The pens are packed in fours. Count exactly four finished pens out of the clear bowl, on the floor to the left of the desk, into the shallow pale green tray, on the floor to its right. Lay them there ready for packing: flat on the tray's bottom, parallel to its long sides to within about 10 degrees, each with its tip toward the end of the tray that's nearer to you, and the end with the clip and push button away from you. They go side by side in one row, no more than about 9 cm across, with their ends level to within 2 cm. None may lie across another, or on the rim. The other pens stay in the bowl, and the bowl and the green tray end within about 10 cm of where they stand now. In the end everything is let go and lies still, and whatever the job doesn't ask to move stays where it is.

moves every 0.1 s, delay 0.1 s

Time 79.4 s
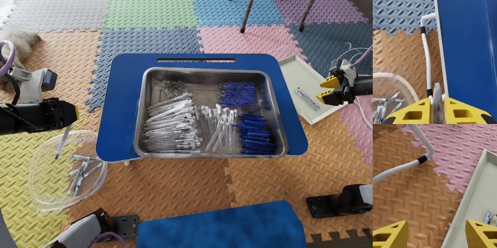C563 R624624353446574540550491586047 L436601312530578555594466496007

R469460486519483509500 L532483498491497493494
R469458485520482509500 L533486498489497493494
R471460485519483509500 L531488498489497495494
R470460482519483508500 L531489499489496495494
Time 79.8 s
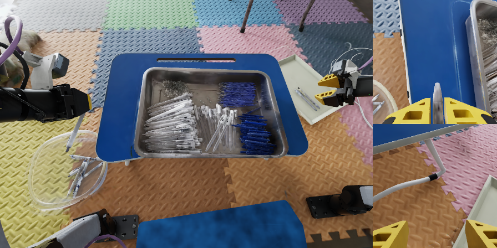C563 R617618349435565539539485591047 L448592314538576553591460493007

R468459481520482508500 L532491498489496495494
R470461482519483508500 L529492499489496495494
R469459480519483507500 L531494500489496494494
R468458479519482505500 L533495502488495494494
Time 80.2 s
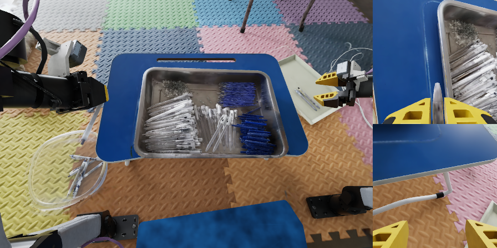C563 R610612344426557535527477594047 L459586315544576548588454492007

R469459479519483504500 L532497501488496494494
R468456478520483502500 L533498503488496494494
R468451477521483500500 L534500503488496493494
R469450478521484499500 L534501503489497493494
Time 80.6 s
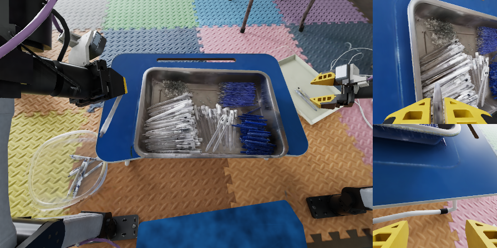C563 R601607340420553528513469594047 L471582316551575542584446494007

R470451475520486497500 L536502503488497491494
R472455473519487494500 L539500504488497489494
R477460475517490493500 L538499505490498489494
R478460475519491491500 L542498506490499487494
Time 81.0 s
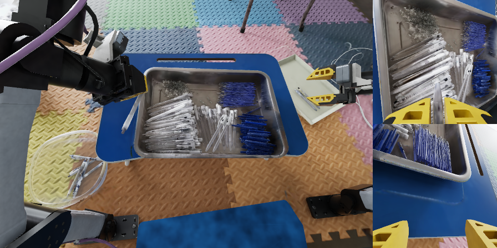C563 R590597334418552522496455589047 L483582317557575534580439499007

R479463475519493489500 L545496508490500485494
R483468478517494491500 L539495508492500487494
R483468479520496491500 L542495509491500485494
R483469479521497491500 L544495509490500484494
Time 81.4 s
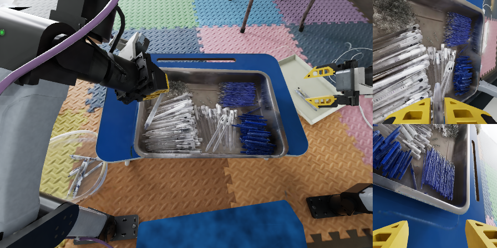C563 R581590327420556520481444581047 L494582317566571526572431505007

R487470484519499493500 L537495507492501486494
R484464484523500498500 L539497508491501486494
R482463487525502501500 L542498508489502485494
R486465491523503503500 L537499507491502488494
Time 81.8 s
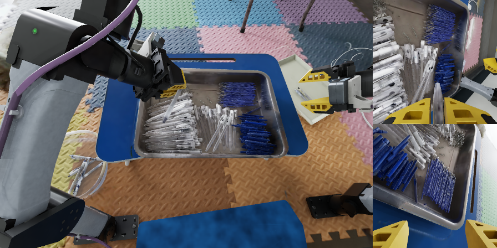C563 R574587321424560523471436571047 L504581319575563520563423510007

R481461492525504511500 L540502507489503487494
R479460497525506517500 L542502509487503485494
R475462497523507524500 L548502508485504483494
R472457496522507531500 L552504509483505483494
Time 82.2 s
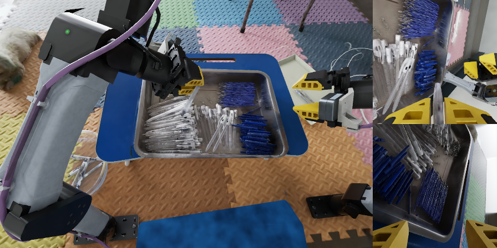C563 R567586316423555531470425559047 L515580320583554513553416515007

R478457497519508536500 L553505509482505483494
R482453496517507539500 L552504509482506483494
R488449494515506540500 L549503508483506484494
R492447493513505539500 L544502507485506486494
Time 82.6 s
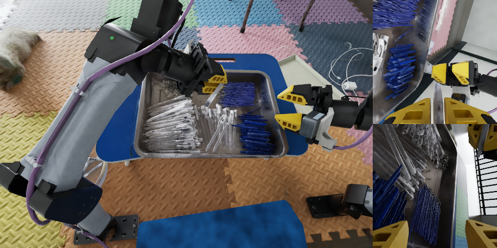C563 R559590312415538537484415551047 L529581322591542501540412527007

R497446492511504537500 L538503505487505488494
R501445495510503531500 L527503503491504492494
R499446498508503527500 L523505503492504494494
R497448500508503524500 L522505503493503495494
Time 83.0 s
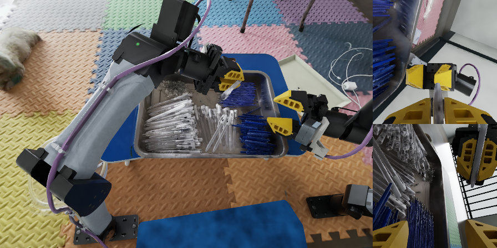C563 R556589311410519539502412547047 L537580323595531493532412535007

R495456499506503521500 L522507503493503495494
R494464500505502517500 L521506502494503495494
R494470501503502515500 L519507501494504496494
R495472502503502514500 L519510502494503497494
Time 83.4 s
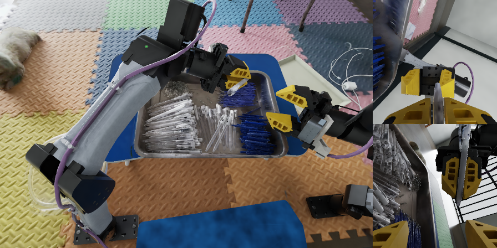C563 R553585311408508539510411544047 L541579324596526490528412538007

R495472501503502515500 L519512502493503498494
R495472500503502514500 L519511502494503498494
R498473499503502513500 L515510501495503498494
R501472499503503512500 L512509501496502499494
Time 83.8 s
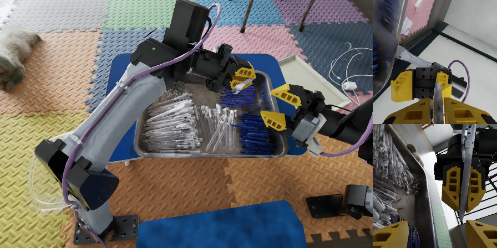C563 R550585312408506539513411543047 L544580324596523487527413541007

R503471499503503512500 L509508500
R503472499502503511500 L509508500
R504474499502502511500 L509509500
R503475499502502511500 L509509500
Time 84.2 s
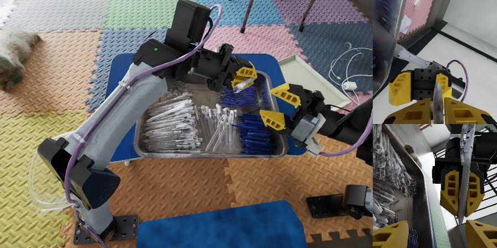C563 R550584312408504539515411543047 L545579325597522486526413542007

R503476498502502510500 L507509500
R503481498502502507500 L505509501
R503486499502501505500 L502507502
R504490500501501503500 L501503501
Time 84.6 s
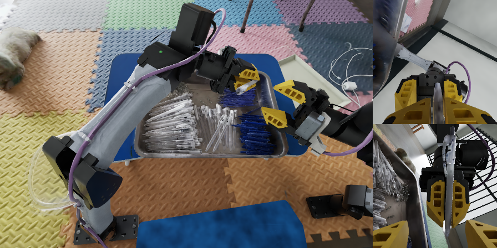C563 R550580312409497541521412542047 L547581324596522485526414543007

R504493499
R503495499
R503496499
R502498499
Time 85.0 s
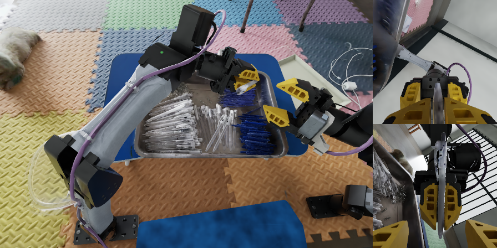C563 R550578312409495541524412541047 L547582325596522485526414543007

hold
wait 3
R490498503499499500500
R482496506498499501500
R482495506
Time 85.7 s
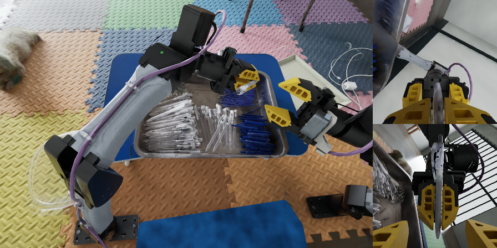C563 R550577312409494541524412541047 L547582325596522485527414543007

R478496507
R479496507498500501500
R478494508498500502500
R483495507
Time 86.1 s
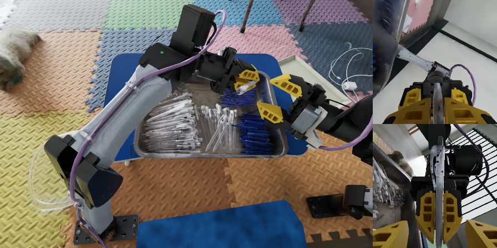C563 R546577314409495541524413543047 L547582325596522485527414543007

R488496505
R492496503
R493496502
R492497502
